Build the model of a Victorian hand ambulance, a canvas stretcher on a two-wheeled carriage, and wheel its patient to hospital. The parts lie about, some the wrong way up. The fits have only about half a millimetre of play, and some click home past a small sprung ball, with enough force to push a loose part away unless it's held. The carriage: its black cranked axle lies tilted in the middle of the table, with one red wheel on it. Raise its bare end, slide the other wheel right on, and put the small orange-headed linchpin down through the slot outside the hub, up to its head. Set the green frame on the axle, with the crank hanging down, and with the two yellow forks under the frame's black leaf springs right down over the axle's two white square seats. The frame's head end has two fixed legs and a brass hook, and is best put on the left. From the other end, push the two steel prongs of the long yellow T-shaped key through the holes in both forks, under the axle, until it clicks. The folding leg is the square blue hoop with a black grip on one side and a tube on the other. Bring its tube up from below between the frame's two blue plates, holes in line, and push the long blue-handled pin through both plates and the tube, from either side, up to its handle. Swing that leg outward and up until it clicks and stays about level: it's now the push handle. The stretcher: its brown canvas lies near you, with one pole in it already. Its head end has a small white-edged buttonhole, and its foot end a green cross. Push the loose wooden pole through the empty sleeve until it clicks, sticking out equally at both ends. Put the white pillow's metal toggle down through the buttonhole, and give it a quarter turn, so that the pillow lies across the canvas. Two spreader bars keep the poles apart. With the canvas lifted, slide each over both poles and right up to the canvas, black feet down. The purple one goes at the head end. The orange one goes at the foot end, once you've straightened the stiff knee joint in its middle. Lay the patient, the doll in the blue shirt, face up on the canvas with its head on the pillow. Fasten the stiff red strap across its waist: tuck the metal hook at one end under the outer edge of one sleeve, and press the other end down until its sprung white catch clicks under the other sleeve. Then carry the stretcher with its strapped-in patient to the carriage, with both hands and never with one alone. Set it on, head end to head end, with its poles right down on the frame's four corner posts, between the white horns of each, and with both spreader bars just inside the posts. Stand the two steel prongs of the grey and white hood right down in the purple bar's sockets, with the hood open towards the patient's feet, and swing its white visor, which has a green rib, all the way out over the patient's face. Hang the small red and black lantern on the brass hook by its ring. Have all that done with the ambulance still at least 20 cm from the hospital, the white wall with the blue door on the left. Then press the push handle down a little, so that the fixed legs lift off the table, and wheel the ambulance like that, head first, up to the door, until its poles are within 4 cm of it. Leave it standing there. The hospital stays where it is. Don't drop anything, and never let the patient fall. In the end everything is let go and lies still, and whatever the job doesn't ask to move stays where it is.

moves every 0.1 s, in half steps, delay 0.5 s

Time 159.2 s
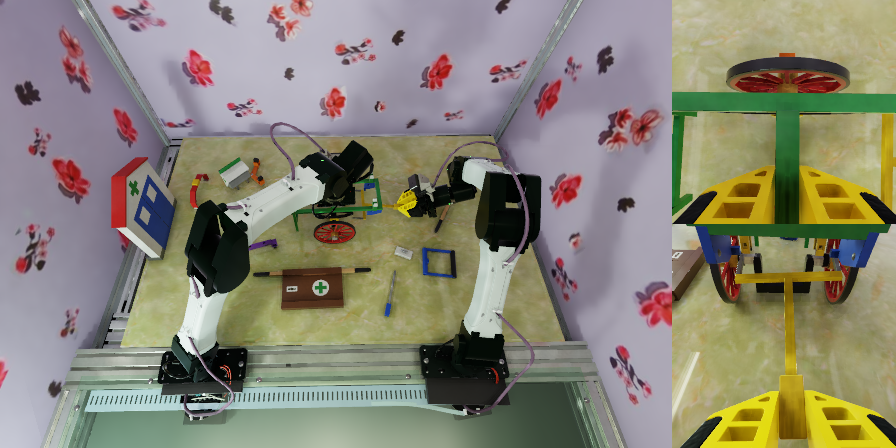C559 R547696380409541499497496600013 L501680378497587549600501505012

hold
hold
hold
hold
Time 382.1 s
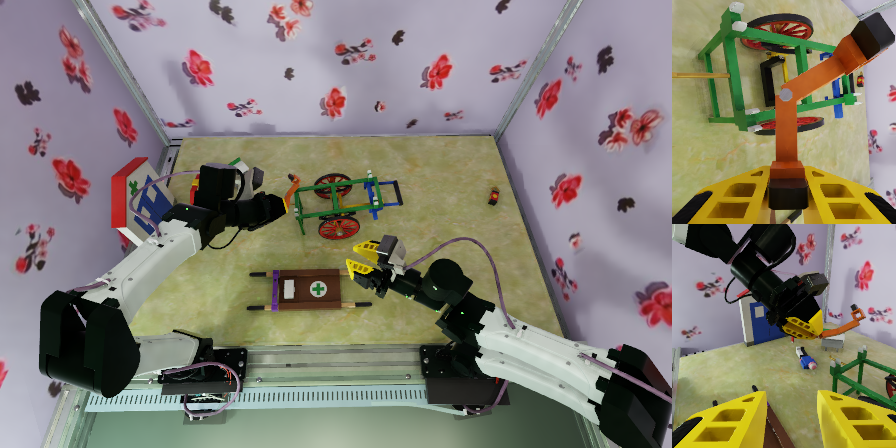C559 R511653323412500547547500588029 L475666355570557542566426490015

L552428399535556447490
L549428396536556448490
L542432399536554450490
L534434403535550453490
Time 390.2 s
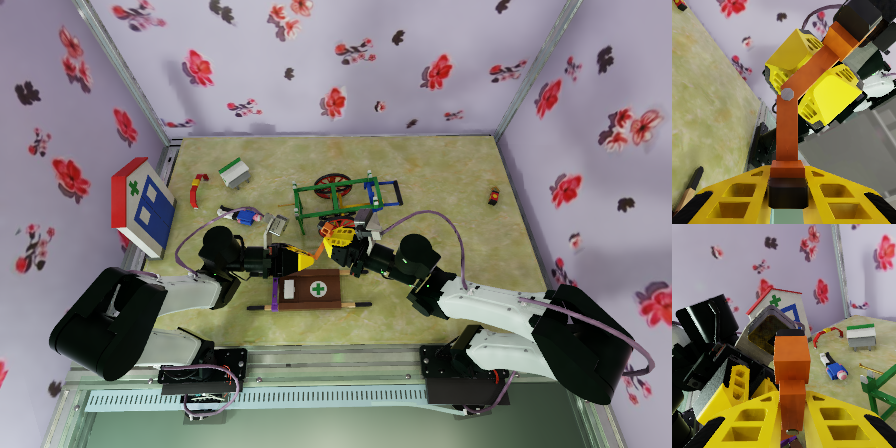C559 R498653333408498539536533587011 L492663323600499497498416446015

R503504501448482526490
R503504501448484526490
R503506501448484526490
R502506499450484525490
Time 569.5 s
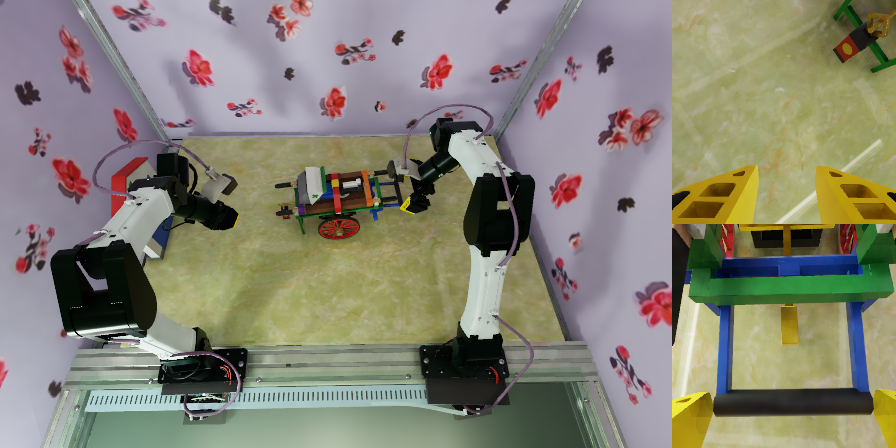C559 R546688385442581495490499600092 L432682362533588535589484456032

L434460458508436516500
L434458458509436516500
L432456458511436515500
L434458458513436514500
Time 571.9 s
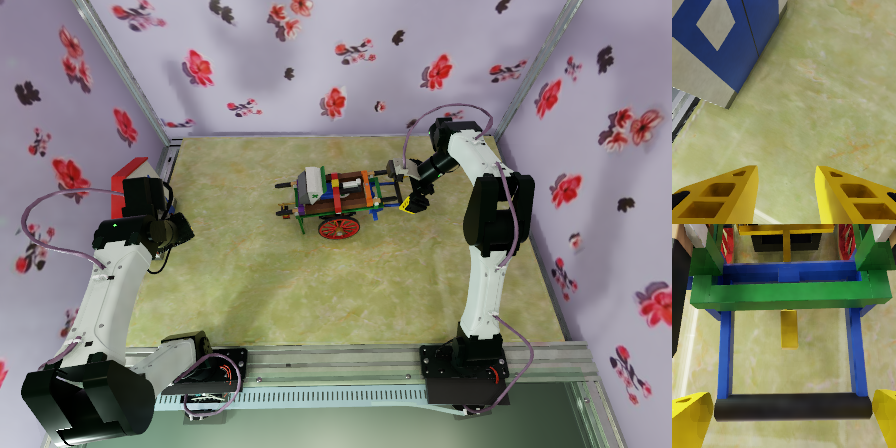C559 R546688385441581495490499600092 L408669343474584547586499551032

hold
hold
hold
R500500500499500498460
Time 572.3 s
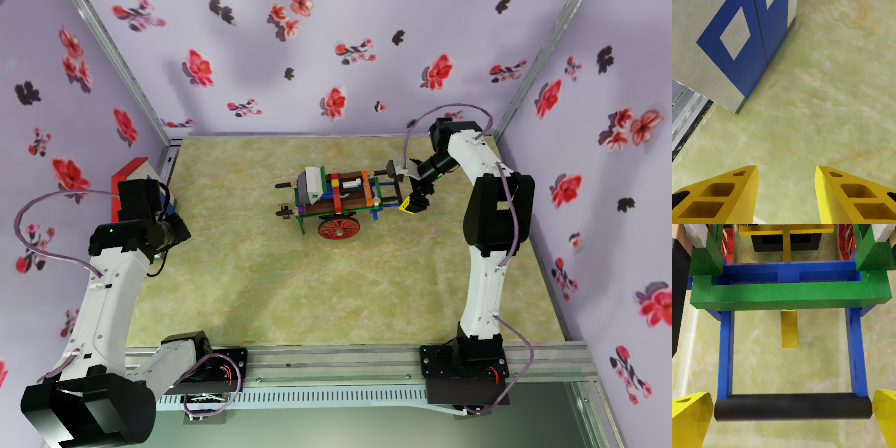C559 R546688385441581495490499600092 L406666342470582549585500552032

R502500499499500498460
R500500500499500498460
R500500500499500498460
R500500500499500498460
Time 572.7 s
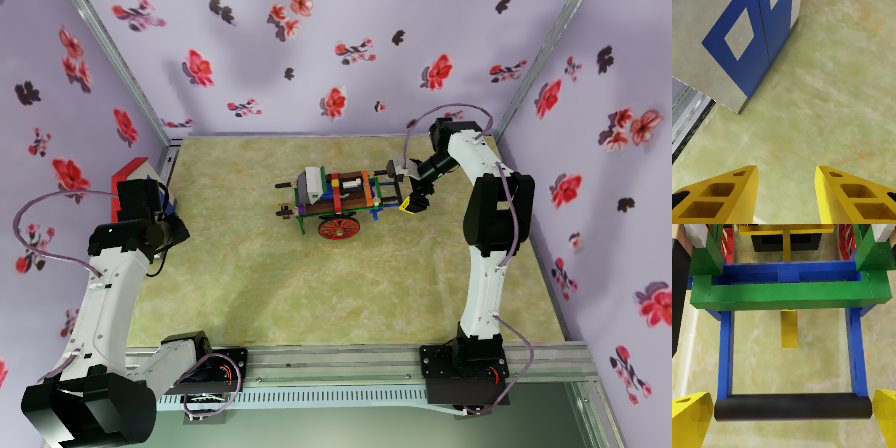C559 R546688385441581495490499600085 L406666342470582549585500553032

hold
hold
hold
hold
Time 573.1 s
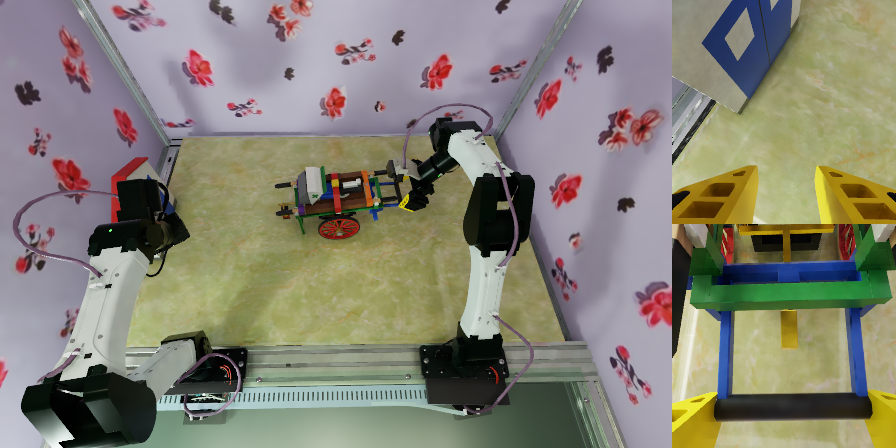C559 R546688385441581495490499600079 L406666342470582549585500553032

R502506499499500503490
R503512501499500507490
R503516501498500510490
R502522499498500514490
R499522498498498514490
R499526498499498516490
R500528500499498516490
R499528498498498514490
R500526500497498512490
R500526500499498512490
R500524500499498512490
R500524500498498510490
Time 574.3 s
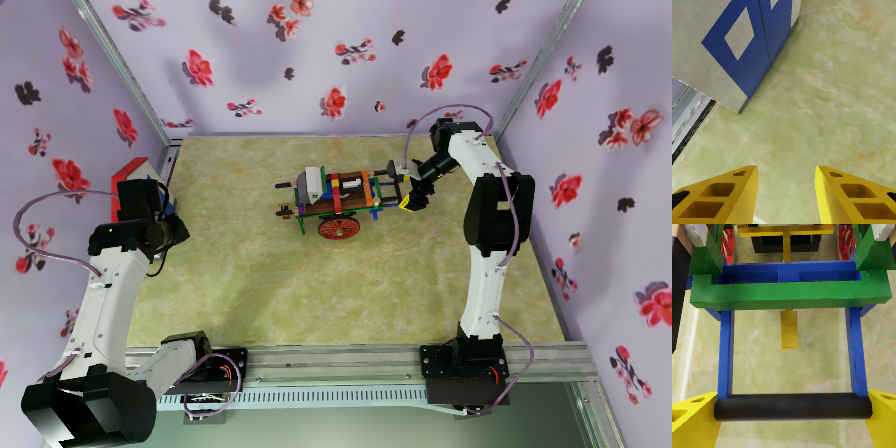C559 R546688385439579495490499600079 L406667342470582548585500553032

R500524500498498510490
R499522498497498508490
R499518498
R502514499
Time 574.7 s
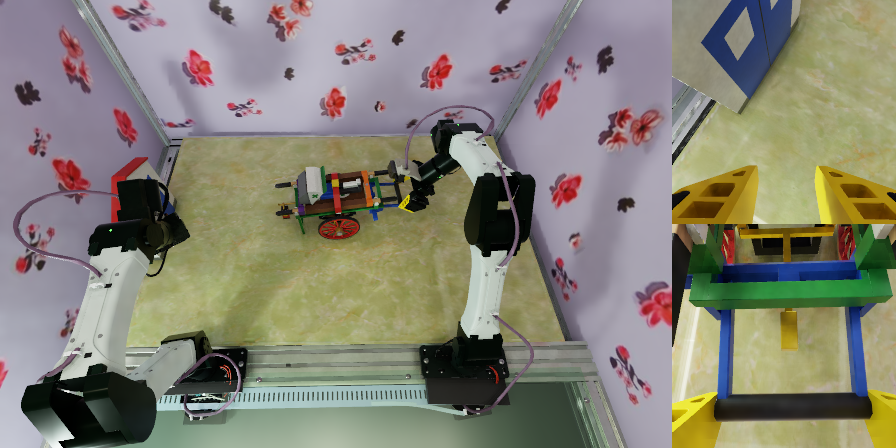C559 R546688385439579494490499600079 L406667342470582548585500553032

R502512499
R504510498
R504508498
R504506498
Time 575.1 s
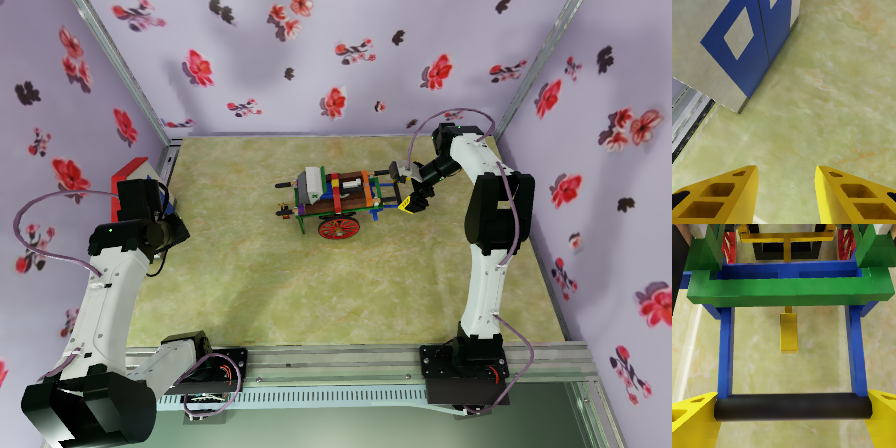C559 R545690385434575494490499599079 L406667342470582548585500553032

R504506498
R505506497
R506506499
R504504500
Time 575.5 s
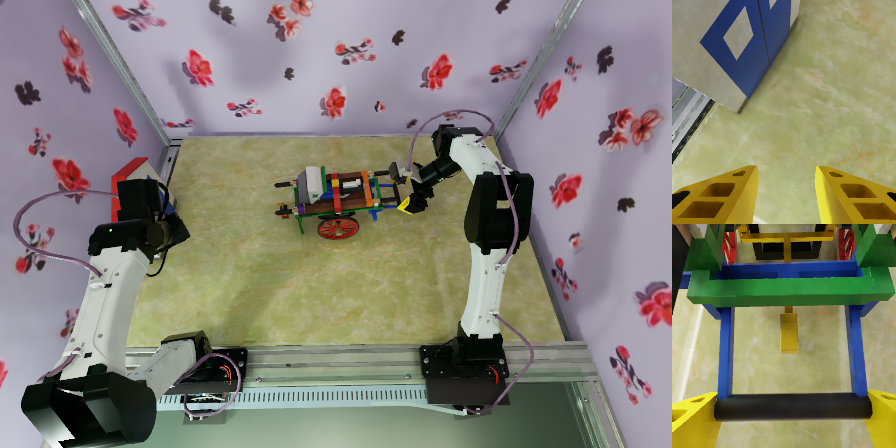C559 R545691385433574493489499599079 L406666342470582549585500553032

R504502498
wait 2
R497496499
R497496497
R497496499
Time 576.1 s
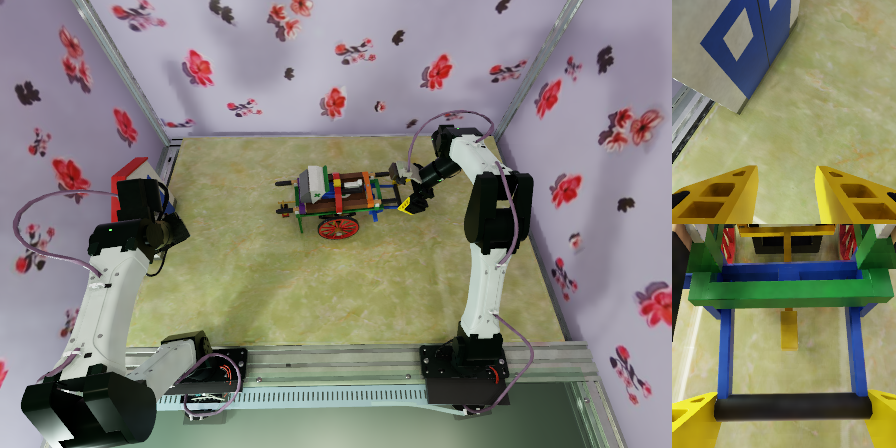C559 R546692385435576493489500599079 L406666342470582549585500553032

R483496497
R468496497
R447496496
R425494495501498502490
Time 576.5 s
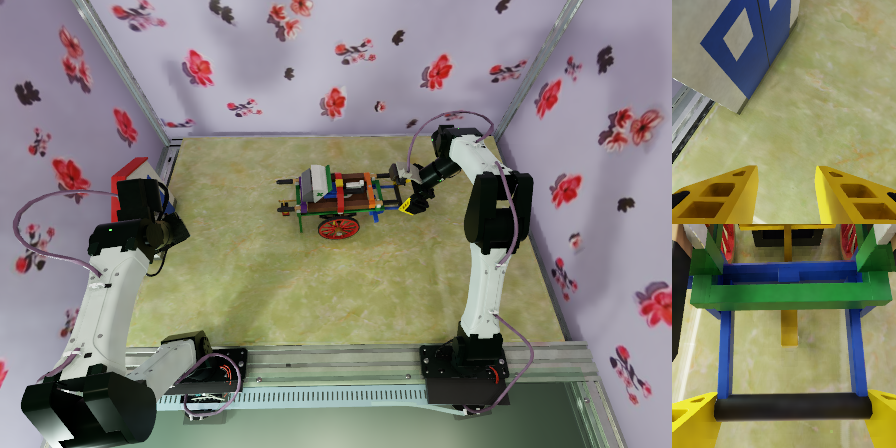C559 R546692385436577493489500599079 L406666342470582549585500553032

R412490495
R407484494
R413484492
R416482490
R418480489
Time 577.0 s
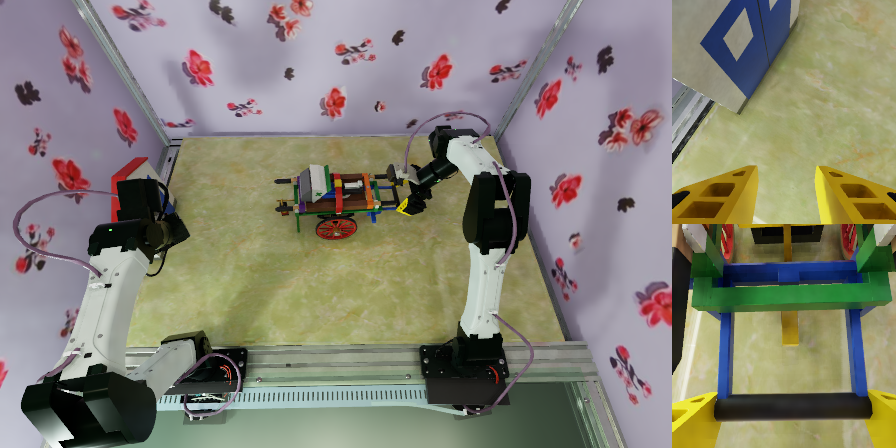C559 R542693384436577492489501599079 L406666342470582549585500553032

R418476489
R419476487
R419476487
R419476487
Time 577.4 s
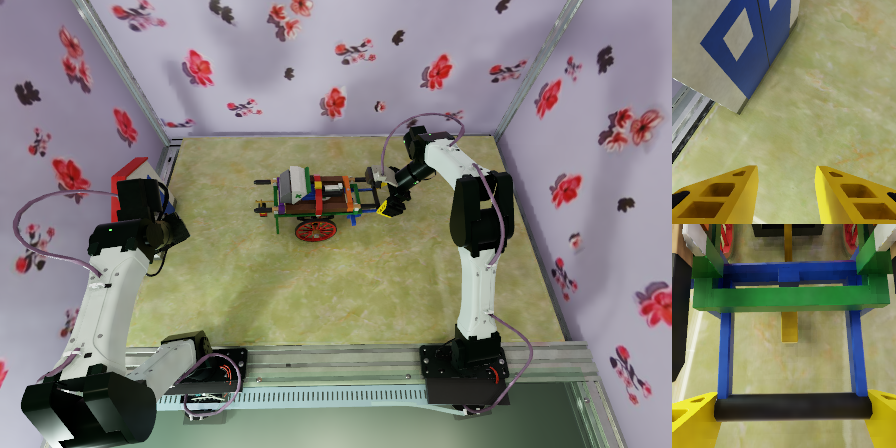C559 R528694384436577491487500599079 L406666342470582549585500553032

R419476487501506502490
R418476485501506502490
R416478486501506502490
R415478487501506502490
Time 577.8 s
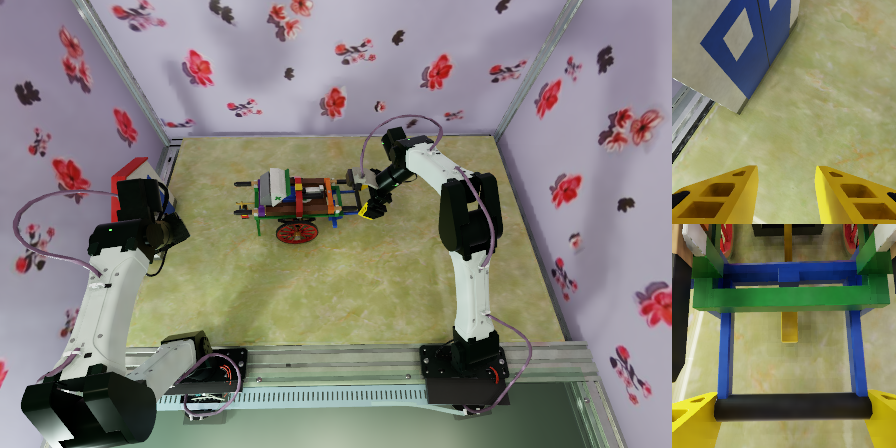C559 R514694382436576491487500599079 L406666342470582549585500553032

R413478487501506502490
R410480486502506504490
R408484487500506504490
R408488487500508504490
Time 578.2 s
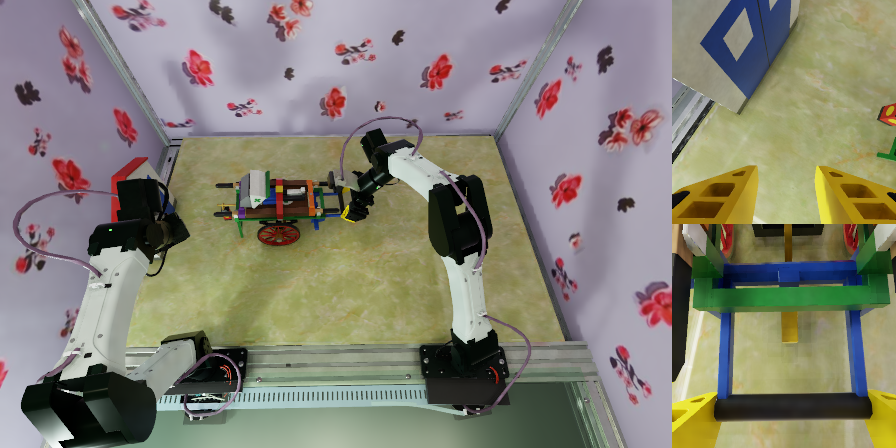C559 R503694380436576492488500599079 L406666342470582549585500553032

R406488488500506504490
R411488488502508504490
R418486489502506504490
R439486493500506504490
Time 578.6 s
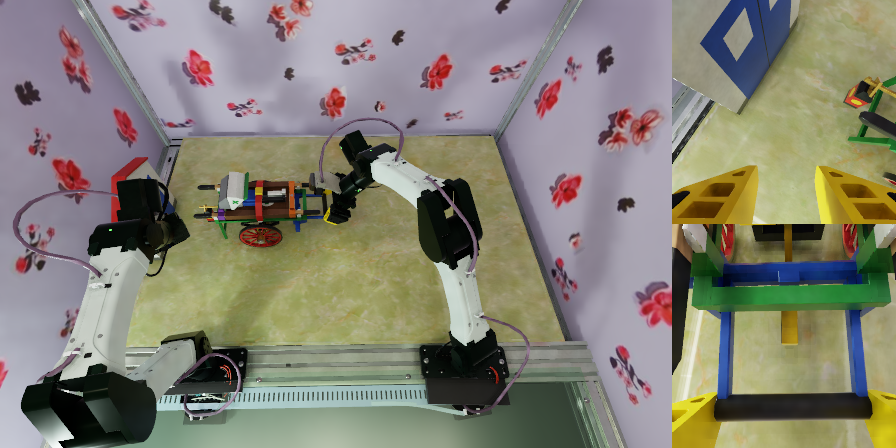C559 R491693377436577494491500600079 L406666342470582549585500553032

R449486495500504504490
R454486495
R463486495
R463484495502502504490
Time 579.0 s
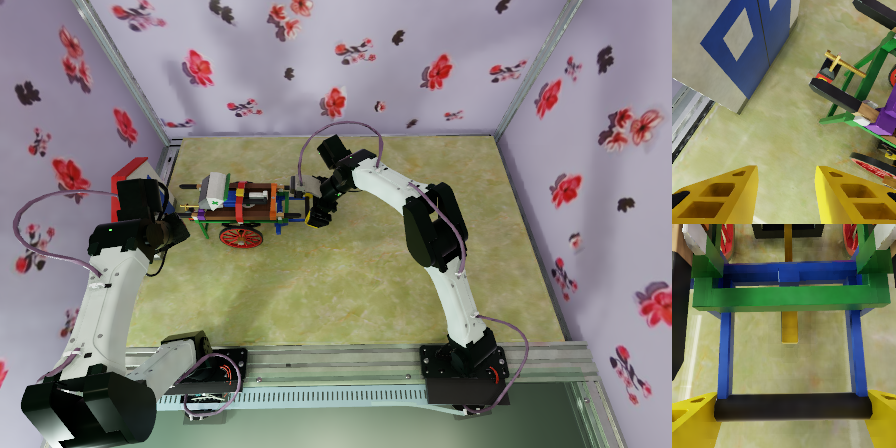C559 R479693375437577496495500600079 L406666342470582549585500553032

R467482495
R470484496501502502490
R472478497501502497490
R479472498501502493490
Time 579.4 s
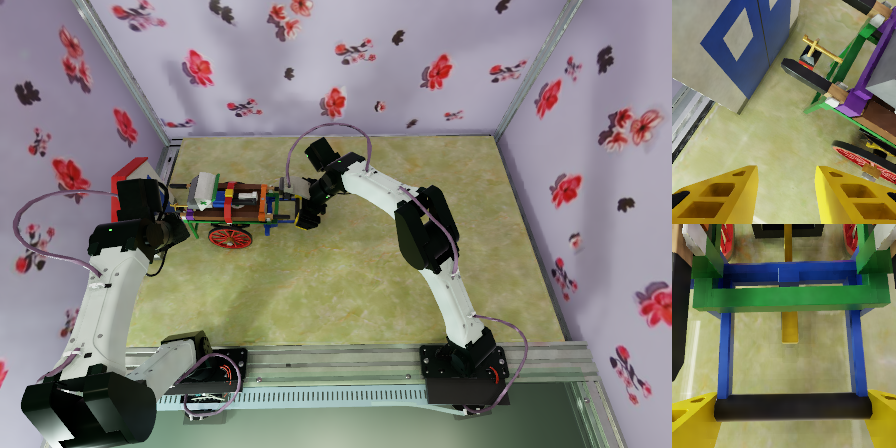C559 R474693374436577497496501600079 L406666342470582549585500553032

R485468500502502490490
R492470497500502487490
R498482496499502489490
R501490497498502492490
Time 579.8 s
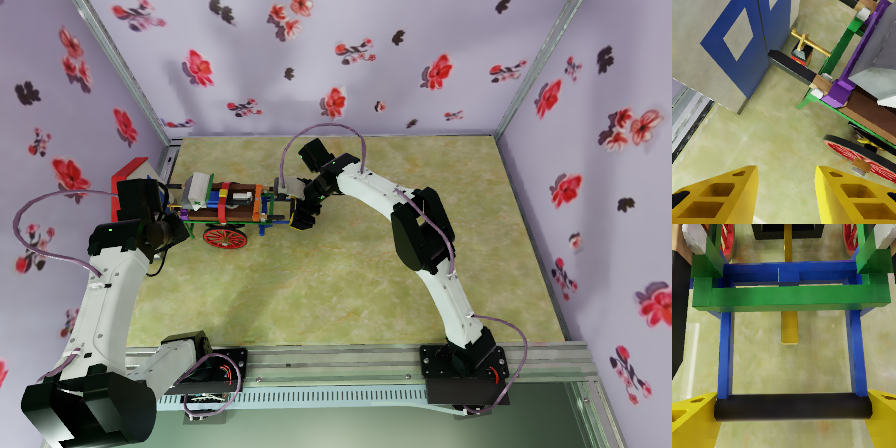C559 R470692374437577498497500600079 L406666342470582549585500553032

R503494497499502494490
R500494500
R498492501
R496490500
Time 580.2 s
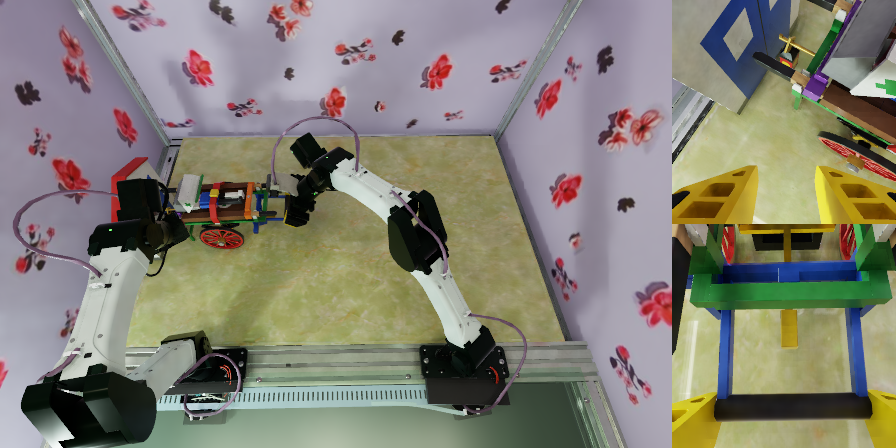C559 R468688374440580498497499600079 L406666342470582549585500553032

R496492500
R496494502
R498496501
hold
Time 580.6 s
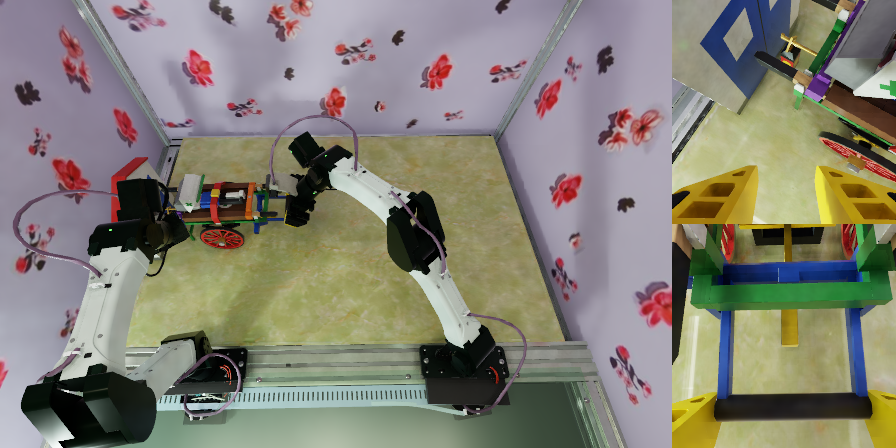C559 R469689374442581498497500600079 L406666342470582549585500553032

hold
hold
R500498500501500502515
R500498500501500502515
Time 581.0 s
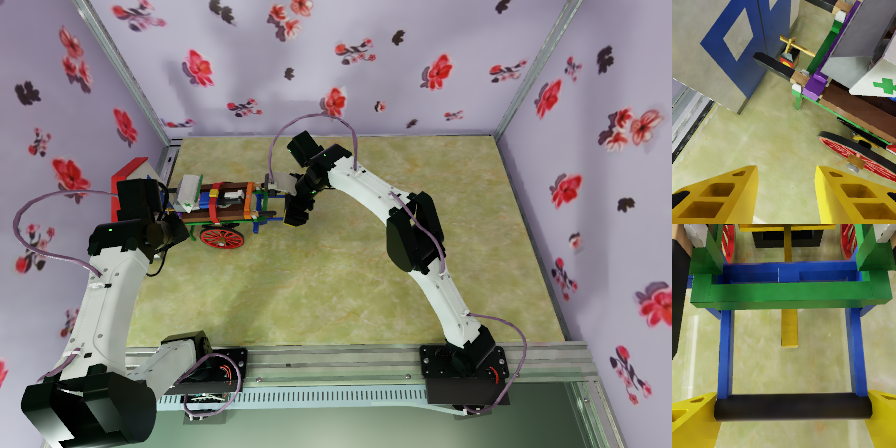C559 R469688374442581499497500600079 L406666342470582549585500553032

R500500500500500500514
hold
hold
hold
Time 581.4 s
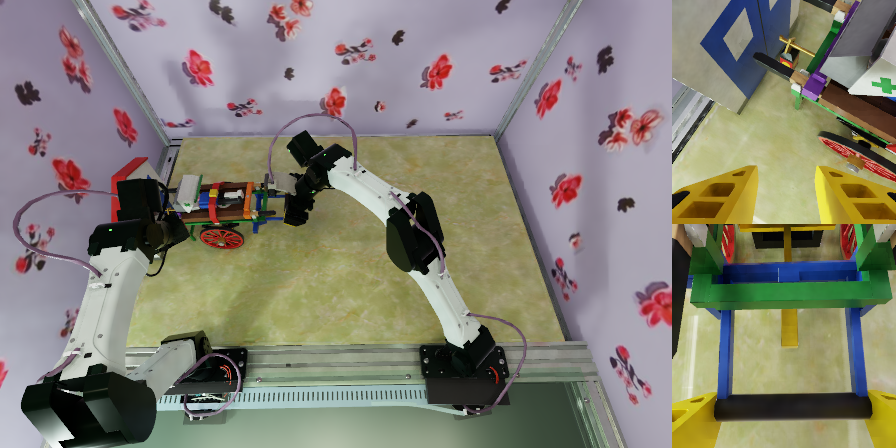C559 R469688374442581499497500600079 L406666342470582549585500553032

hold
hold
hold
hold
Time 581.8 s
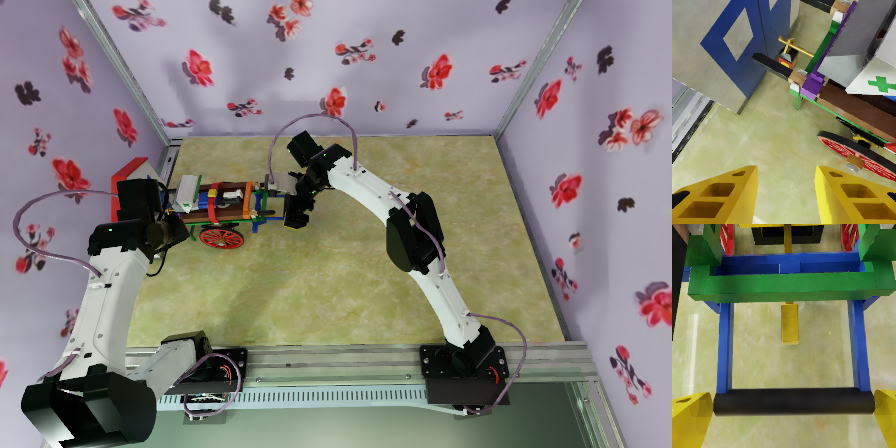C559 R469688374443582499498500600092 L406666342470582549585500553032

R514496502
R531494501
R547488502
R550460508506498508500
R553418520514498516500
R548396524517498518500
R541398521517496518500
R530416513516494515500
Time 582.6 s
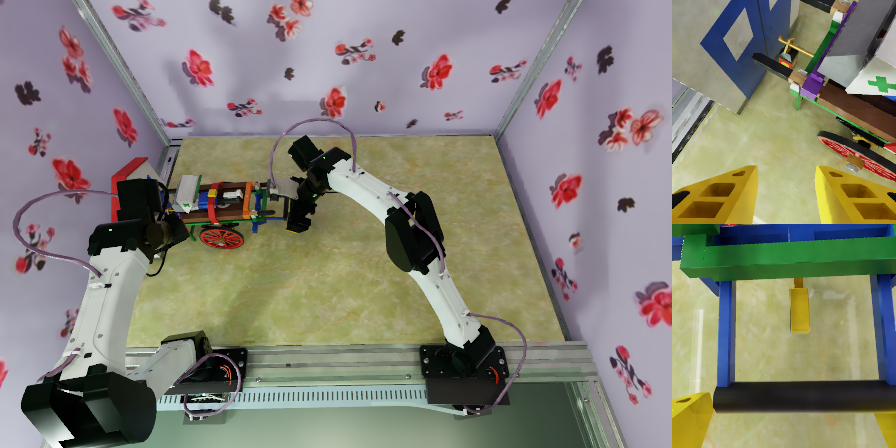C559 R473696370448585493498507600092 L406666342470582549585500553032

R527434505512494512500
R524444500509494509500
R522444501509494509500
R522440501509496509500
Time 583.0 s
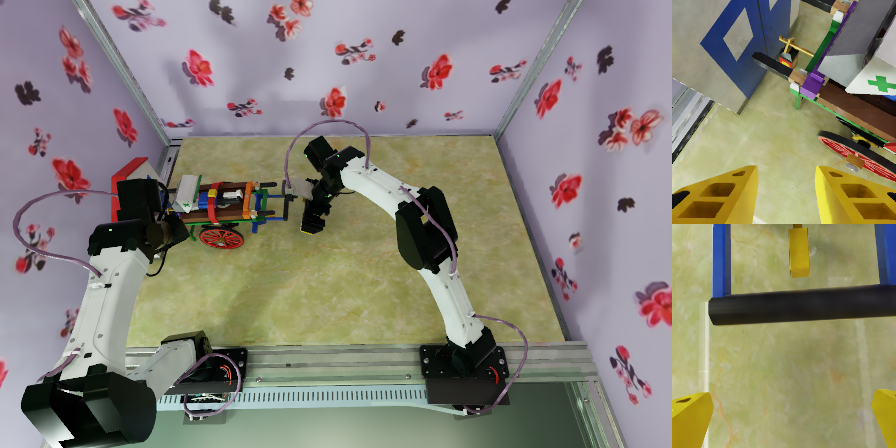C559 R482689373446584496500505600092 L406666342470582549585500553032

R524440500507496510500
R525440497506496508500
R525442497506496508500
R522446494505496506500
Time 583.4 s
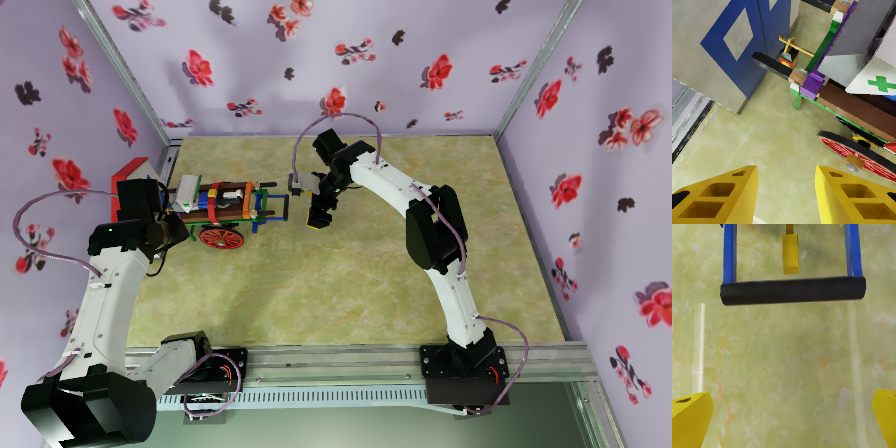C559 R485688374445584496499503600092 L406666342470582549585500553032

R516448492505496506500
R512452492505496506500
R510452493506496508500
R510452493506496508500
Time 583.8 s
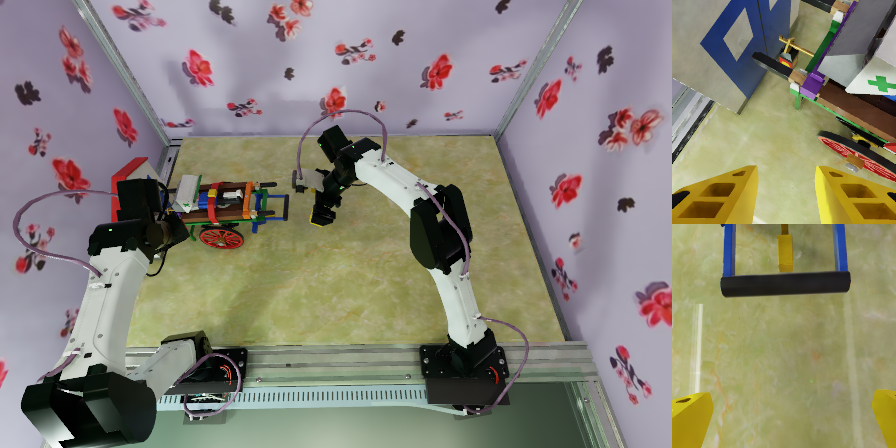C559 R487686375444583498499502600092 L406666342470582549585500553032

R508452494506496508500
R505456497505498506500
R504472498503498505500
R502492499
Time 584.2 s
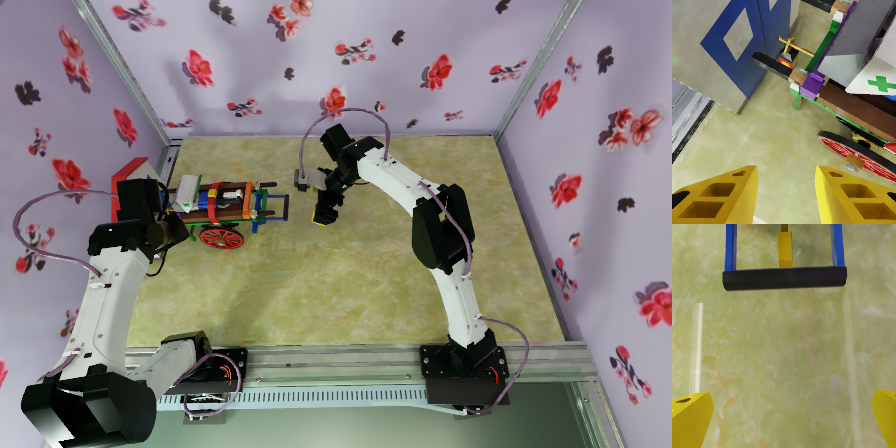C559 R488685374445583497498502600092 L406666342470582549585500553032

hold
R501504502
R499504503
R499504503
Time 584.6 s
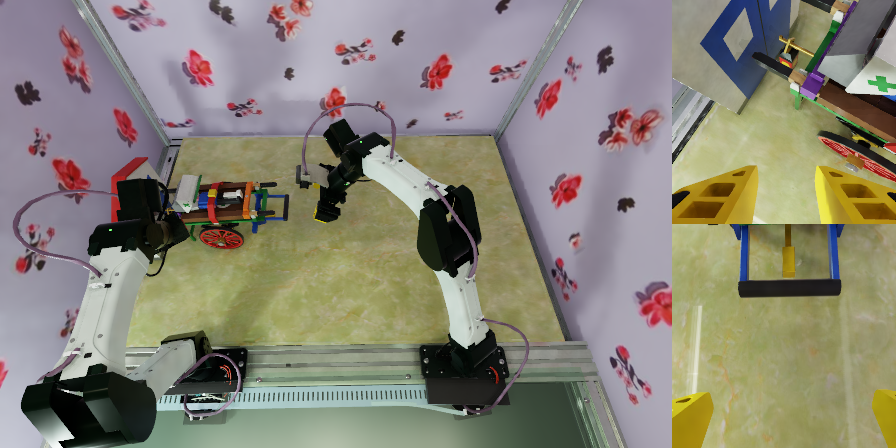C559 R489679374442581499497500600092 L406666342470582549585500553032

R499504503
R497504503
R499504503
R499504503
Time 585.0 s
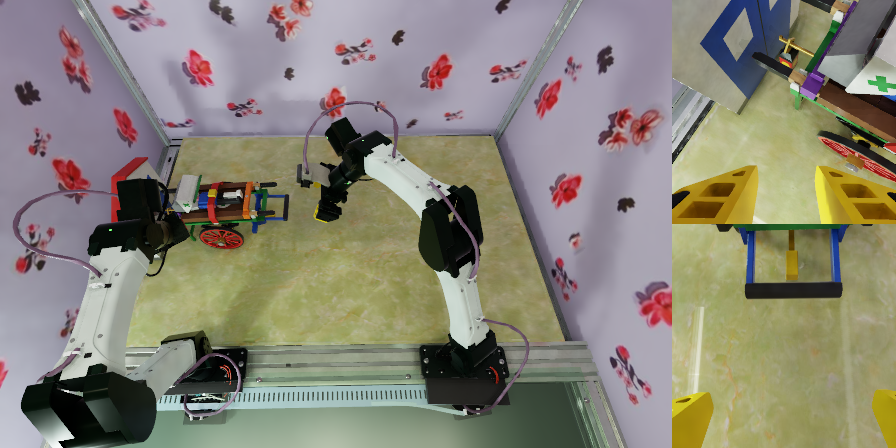C559 R489679373441581498497500600092 L406666342470582549585500553032

R497504503
R499502503
R499502503
R499504503
R499504503
R499502503
R499502503
R499502503
R499504503
R500506500
R500508500
R500508500
R500508500
R500506500
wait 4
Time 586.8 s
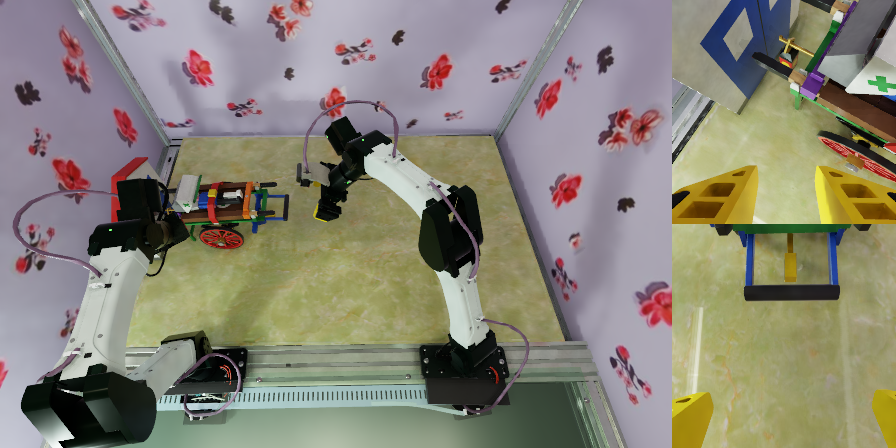C559 R489679374441581498497500600092 L406666342470582549585500553032

hold
hold
hold
hold
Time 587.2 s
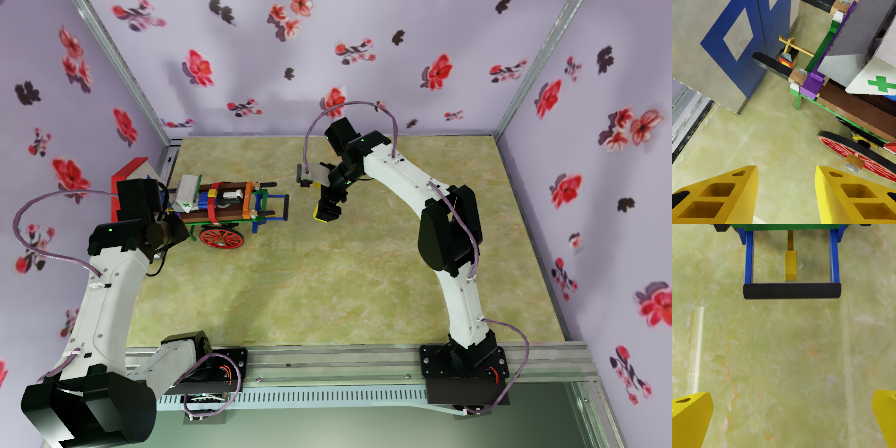C559 R489679374442581498497501600092 L406666342470582549585500553032

hold
hold
hold
hold
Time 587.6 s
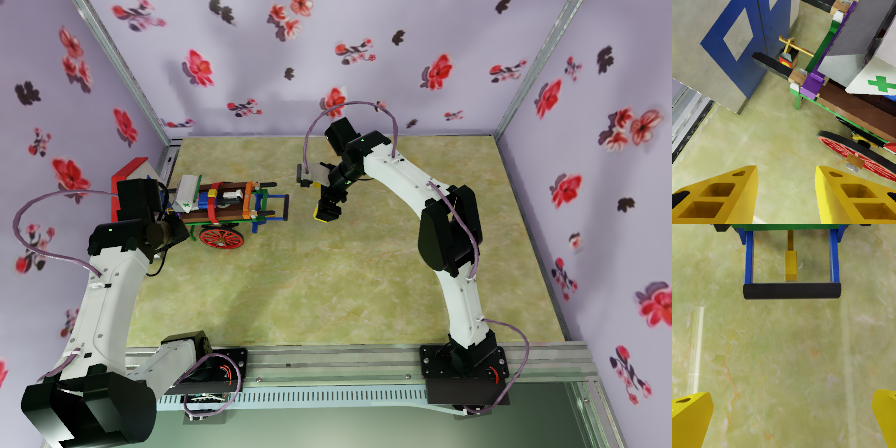C559 R489679374442581498497501600092 L406666342470582549585500553032

hold
hold
hold
hold
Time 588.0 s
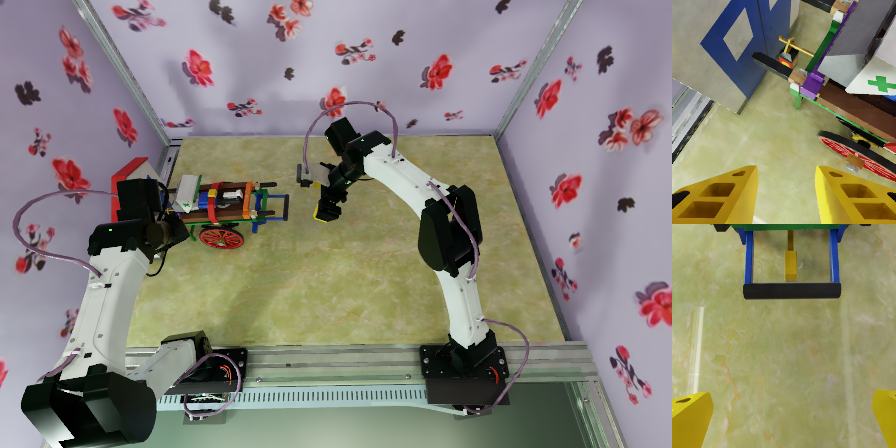C559 R489679374442581498497501600092 L406666342470582549585500553032

done
